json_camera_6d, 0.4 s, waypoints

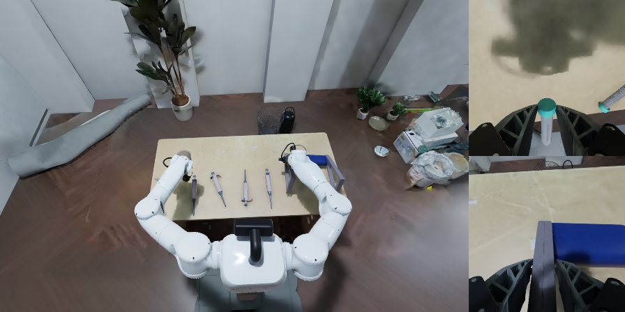R 331 29 1509, 1 1 100, 100 3 -1, 25. L -370 151 1458, -39 43 81, -21 82 -54, 20. Camera 1381, -1 -55 -83
{"right": {"position": [0.331, 0.029, 1.509], "rotation": [0.033, -0.999, 0.011, 0.999, 0.033, -0.015], "gripper": 0.025}, "left": {"position": [-0.370, 0.151, 1.458], "rotation": [0.896, 0.378, 0.232, -0.206, 0.817, -0.538], "gripper": 0.020}}

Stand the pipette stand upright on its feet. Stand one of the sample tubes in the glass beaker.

{"right": {"position": [0.297, -0.084, 1.474], "rotation": [0.005, -0.907, -0.421, 1.000, -0.001, 0.013], "gripper": 0.000}, "left": {"position": [-0.356, 0.086, 1.435], "rotation": [0.975, -0.057, 0.217, 0.135, 0.921, -0.366], "gripper": 0.000}}
